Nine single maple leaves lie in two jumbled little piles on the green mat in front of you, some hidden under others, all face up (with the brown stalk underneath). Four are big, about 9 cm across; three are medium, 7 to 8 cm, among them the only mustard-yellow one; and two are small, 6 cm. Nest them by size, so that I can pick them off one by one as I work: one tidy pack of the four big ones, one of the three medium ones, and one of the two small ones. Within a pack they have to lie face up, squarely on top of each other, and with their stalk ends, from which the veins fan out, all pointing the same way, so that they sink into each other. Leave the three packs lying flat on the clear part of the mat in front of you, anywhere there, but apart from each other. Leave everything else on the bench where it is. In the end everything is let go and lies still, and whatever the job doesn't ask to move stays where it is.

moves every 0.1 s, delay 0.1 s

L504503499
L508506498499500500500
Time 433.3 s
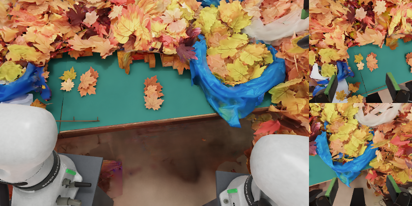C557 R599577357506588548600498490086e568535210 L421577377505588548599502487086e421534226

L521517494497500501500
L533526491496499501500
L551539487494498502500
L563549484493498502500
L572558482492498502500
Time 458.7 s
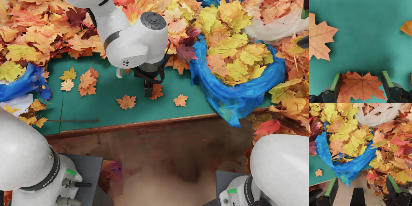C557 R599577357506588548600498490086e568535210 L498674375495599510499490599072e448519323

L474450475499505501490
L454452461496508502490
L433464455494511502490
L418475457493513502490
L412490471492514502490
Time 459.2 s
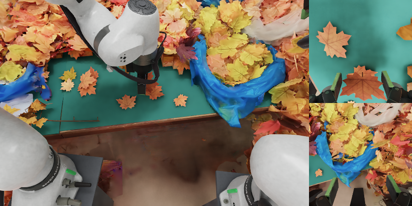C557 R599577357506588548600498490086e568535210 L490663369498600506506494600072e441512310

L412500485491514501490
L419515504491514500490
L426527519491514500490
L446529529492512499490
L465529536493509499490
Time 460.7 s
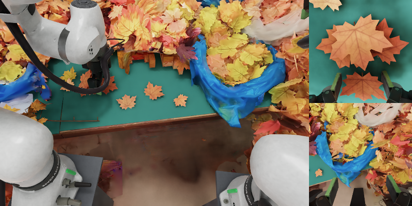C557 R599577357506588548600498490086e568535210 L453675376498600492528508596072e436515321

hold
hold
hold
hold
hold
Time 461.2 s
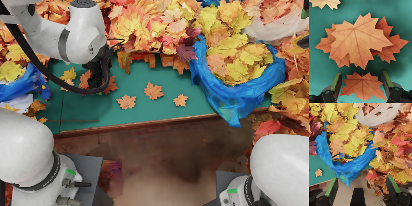C557 R599577357506588548600498490086e568535210 L453675376498600492528508596072e436515321

L501502499
L501504499500501500490
L501504499
L500504499
L500503499500500501514
L500503499500500501514
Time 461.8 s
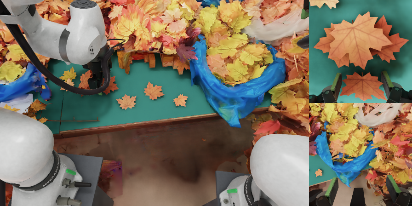C557 R599577357506588548600498490086e568535210 L454675376499600492529508595072e436515321

L500502499500500501514
L500502500500500501506
L500493500
L500484501
L500469499500499500500
L499454496
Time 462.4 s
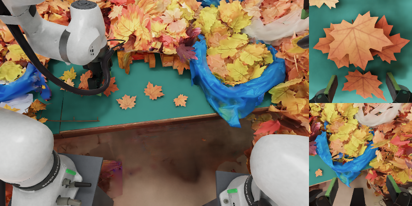C557 R599577357506588548600498490086e568535210 L454675376499600493529508595086e435514320

L486452493502493497500
L473456491504488494500
L454475493505484491500
L441492496504482489500
L442501504504485490500
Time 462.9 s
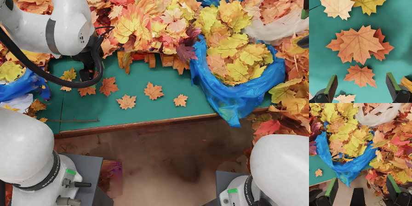C557 R599577357506588548600498490086e568535210 L447664378505600497518502598086e430510310

L448505510504488492500
L468503508503493495500
L484502505502497498500
L496501504
L500500503
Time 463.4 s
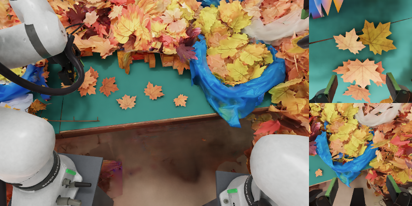C557 R599577357506588548600498490086e568535210 L432665380513599502505497600086e427510310

L501500502
L501500502
hold
hold
hold
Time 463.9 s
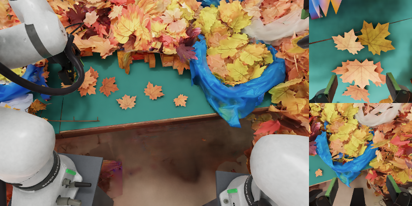C557 R599577357506588548600498490086e568535210 L432665380513599503505496600086e427510310

hold
hold
hold
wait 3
L501503501499500499500
L503506502
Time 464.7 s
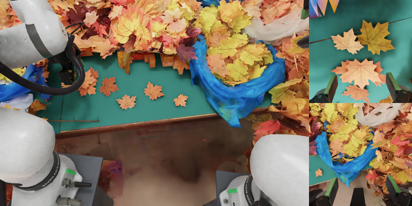C557 R599577357506588548600498490086e568535210 L432665380514599503505496600086e427510311

L505511503
L506515504
L505519503
L504521503
L503520502
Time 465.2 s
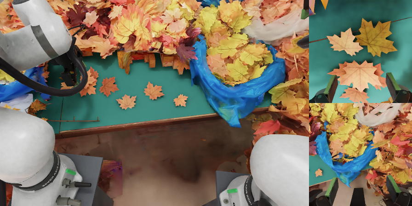C557 R599577357506588548600498490086e568535210 L433669381515599502505497600086e429512315

L502519501
L501515500
L500511499
L499506500
L499503501
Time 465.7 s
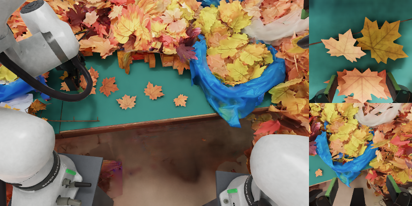C557 R599577357506588548600498490086e568535210 L434675380514599501505498600086e431515322

L499501502
hold
hold
hold
hold
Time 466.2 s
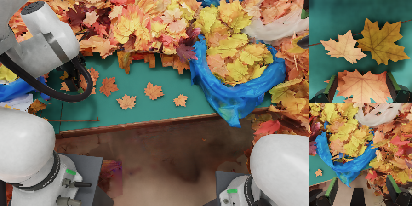C557 R599577357506588548600498490086e568535210 L434676380514599502505498600086e431515323

hold
hold
hold
hold
L500499499
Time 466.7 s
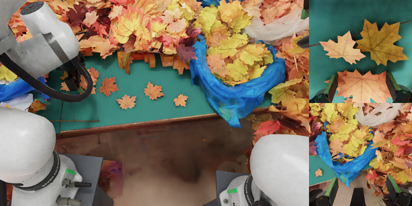C557 R599577357506588548600498490086e568535210 L433676381514599502505497600086e431515323

hold
L500499499499500500472
L500499499499500500472
L500499499499500500476
L500497499499500500484
L500500500500500500488
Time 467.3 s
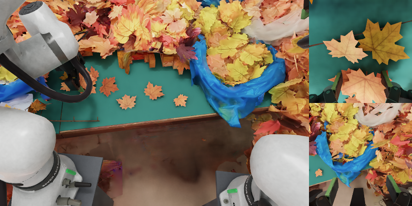C557 R599577357506588548600498490086e568535210 L433675380515599502505497600070e430514322

L500500500500500500488
L500500500500500500489
hold
L500493500
L500485500
L504471497
L508458494500500501490
L528459482499503506490
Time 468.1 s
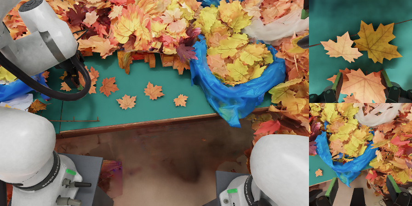C557 R599577357506588548600498490086e568535210 L433672382513599503506496600069e430514319

L545465471498505510490
L555487468498507514490
L556506470497508517490
L542516482497506516490
L528519495497505515490
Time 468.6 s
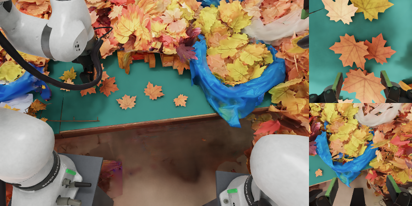C557 R599577357506588548600498490086e568535210 L450666377499600502517498598069e431510310

L512519503497502510490
L502517505497500507490
L496515500497499505490
L494511496498499504490
L494507496499499504490
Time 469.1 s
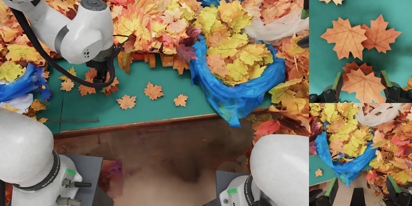C557 R599577357506588548600498490086e568535210 L456672377491600500521502598069e435513317

L494503497500498503490
L495501499500498503490
L496500499500499503490
L496500499
L496500499
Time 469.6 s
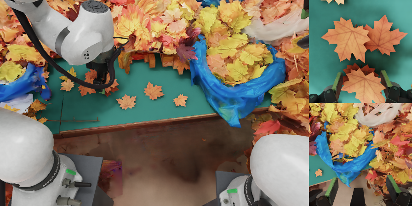C557 R599577357506588548600498490086e568535210 L455673376490600500521502598069e435514319

L496500499
L497500499
L498499499
hold
hold
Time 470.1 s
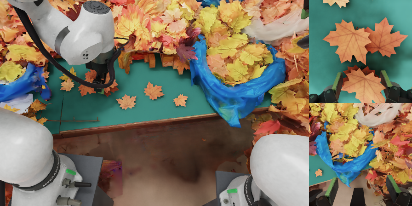C557 R599577357506588548600498490086e568535210 L454673376488599500520503598069e435514319

hold
hold
hold
L500498498497499500490
L500497496494499501490
L501495494489499501490
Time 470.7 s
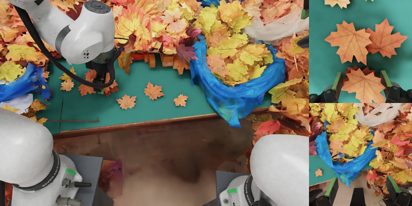C557 R599577357506588548600498490086e568535210 L454673376487599498519505598069e435514319

L503494493485499501490
L504493493485499500490
L503494495487500499490
L503498497491500498490
L503501498494500498490
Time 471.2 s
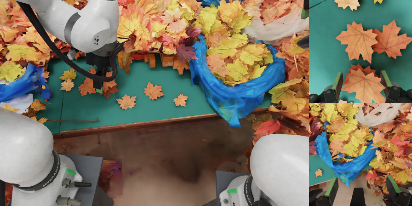C557 R599577357506588548600498490086e568535210 L453670374483597483516520597069e436514319

L504503498496500497490
L504503498497501497490
L504502498497501497490
L504502498498501497490
L503501499498500498490
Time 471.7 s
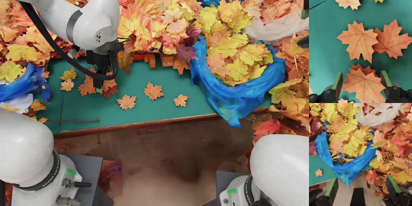C557 R599577357506588548600498490086e568535210 L454670373483597480517523596069e436514319

hold
hold
hold
hold
hold
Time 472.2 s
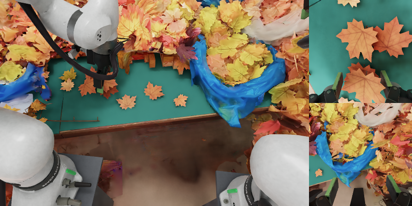C557 R599577357506588548600498490086e568535210 L454671373485597479517524596069e436514320

hold
L499500496
L499501492501498500490
L499503491
L499505491
L499508493
L500510495
L500509496502498500490
L501507498503498500490
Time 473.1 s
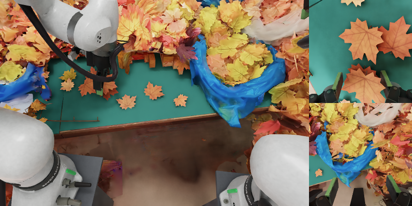C557 R599577357506588548600498490086e568535210 L454672371484596477517525595069e436515321

L501505499503497500490
L501504500503498500490
L501503500503498500517
L502503501503498500517
L501502500503498500517
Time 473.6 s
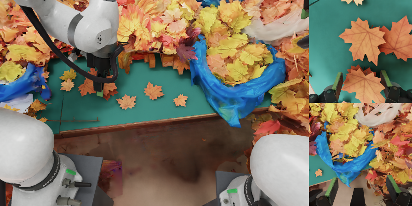C557 R599577357506588548600498490086e568535210 L454673371485596477515525595073e436515322

L500502499502499500508
L500494498
L499487499
L498474500501502500500
L496461500502504499500
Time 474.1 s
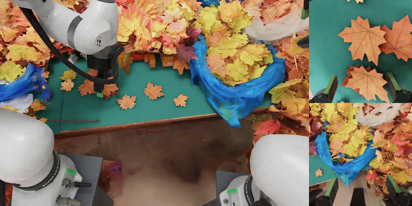C557 R599577357506588548600498490086e568535210 L454673371486597479514523596086e436515321

L483459500504514494500
L471462500505525490500
L459475500508533487500
L452488502511537485500
L457496500510534487500
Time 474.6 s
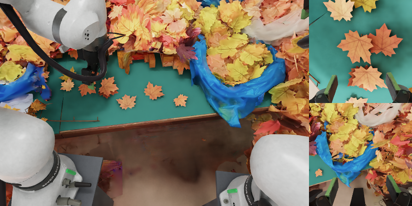C557 R599577357506588548600498490086e568535210 L448665374491599489538514591086e431511311

L465500499509529490500
L480498498506520494500
L490496499504512496500
L496494499502507498500
L498493500501504498500
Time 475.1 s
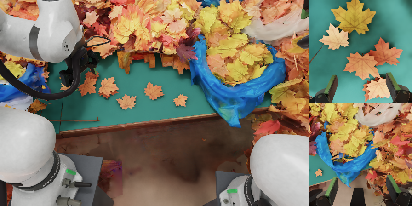C557 R599577357506588548600498490086e568535210 L438666374499600499562502578086e428509308

L498493500501503499500
L498494500
L498494499
L498496499
L498498498
